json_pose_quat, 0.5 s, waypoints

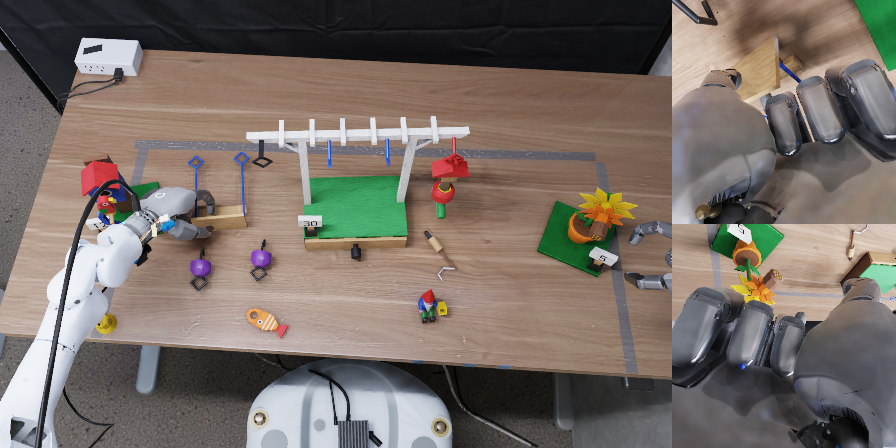R 399 -424 279, 12 52 -85, -95 30 5, 52, tips -51 -134 238, -48 -195 237, -20 -146 137, 1 -146 132, 19 -154 122. L 546 313 43, 6 -37 -93, 99 16 0, 26, tips -34 152 232, -33 187 233, -8 146 136, 12 148 130, 31 153 121. Camera 26 25 1133, 43 2 -90, 5 -100 0
{"right": {"position": [0.399, -0.424, 0.279], "rotation": [0.209, -0.563, 0.779, 0.180], "gripper": 0.052, "thumb": [-0.051, -0.134, 0.238], "index": [-0.048, -0.195, 0.237], "middle": [-0.020, -0.146, 0.137], "ring": [0.001, -0.146, 0.132], "little": [0.019, -0.154, 0.122]}, "left": {"position": [0.546, 0.313, 0.043], "rotation": [0.147, 0.635, 0.748, -0.125], "gripper": 0.026, "thumb": [-0.034, 0.152, 0.232], "index": [-0.033, 0.187, 0.233], "middle": [-0.008, 0.146, 0.136], "ring": [0.012, 0.148, 0.130], "little": [0.031, 0.153, 0.121]}}

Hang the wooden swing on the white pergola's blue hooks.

{"right": {"rotation": [0.209, -0.563, 0.780, 0.178], "gripper": 0.054, "thumb": [-0.051, -0.135, 0.238], "index": [-0.048, -0.194, 0.237]}, "left": {"position": [0.546, 0.314, 0.042], "rotation": [0.145, 0.636, 0.748, -0.122], "gripper": 0.000, "thumb": [-0.028, 0.163, 0.226], "index": [-0.029, 0.174, 0.228], "ring": [0.012, 0.148, 0.131]}}
